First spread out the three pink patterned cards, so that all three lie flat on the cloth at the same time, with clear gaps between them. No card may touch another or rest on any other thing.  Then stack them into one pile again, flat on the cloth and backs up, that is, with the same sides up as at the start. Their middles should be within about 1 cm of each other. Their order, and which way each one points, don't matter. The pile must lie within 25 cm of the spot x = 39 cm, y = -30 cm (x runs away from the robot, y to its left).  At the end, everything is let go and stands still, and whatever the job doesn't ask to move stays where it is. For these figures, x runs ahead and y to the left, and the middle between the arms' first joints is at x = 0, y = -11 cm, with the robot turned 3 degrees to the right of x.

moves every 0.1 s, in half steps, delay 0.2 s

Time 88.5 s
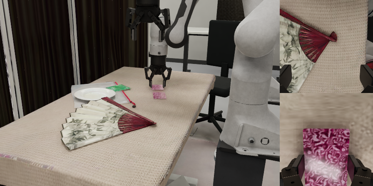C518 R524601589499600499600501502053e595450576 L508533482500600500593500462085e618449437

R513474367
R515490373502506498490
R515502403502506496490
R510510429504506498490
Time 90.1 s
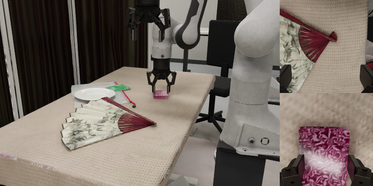C518 R527602562501600500600499501053e595449568 L508533482500600500593500462085e618449437

R494504500
R496502502
hold
hold
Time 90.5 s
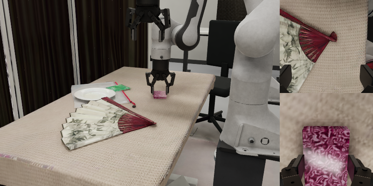C518 R526603562500600500600500500053e594450568 L508533482500600500593500462085e618449437

hold
hold
R502498500500500500521
R502498500500500500521
R502498500500500500520
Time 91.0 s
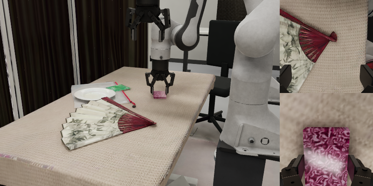C518 R525603562500600500600500500054e594450568 L508533482500600500593500462085e618449437

R502498500500500500512
R502486500
R502472500
R502442500
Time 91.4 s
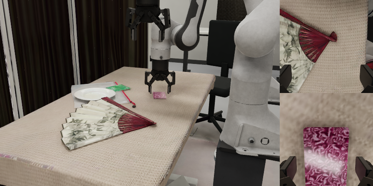C518 R525603562500600500600500500074e595450568 L508533482500600500593500462085e618449437

R504414500
R510394499
R514384501
R518392503
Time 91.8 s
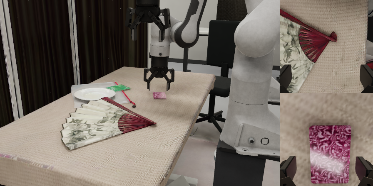C518 R523596561499600501600501499074e600447567 L508533482500600500593500462085e618449437

R520406503
R522426503498496496500
R524442501498496496500
R524464501498496496500
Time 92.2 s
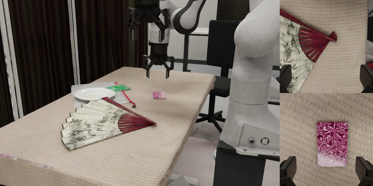C518 R523582562498600501600502498074e611443565 L508533482500600500593500462085e618449437

R524478499498496494500
R524488499496496494500
R524494499496496494500
R522494499496496494500
